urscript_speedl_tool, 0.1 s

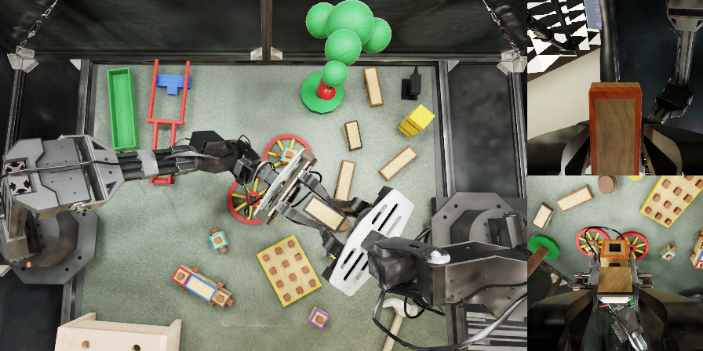R 104 590 18, -30 90 30, -58 7 -81, 31. L 106 636 20, 77 -27 -58, 59 -5 81, 31. Camera 861, 0 99 15, 100 0 0

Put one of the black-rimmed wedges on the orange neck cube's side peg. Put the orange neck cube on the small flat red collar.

speedl(in_tool([0.011, 0.004, 0.012, 0.02, 0.02, 0.01]), a=5) # right
rq_move(255) # right
speedl(in_tool([0.020, -0.004, -0.004, 0.01, 0.04, -0.02]), a=5) # left
rq_move(255) # left
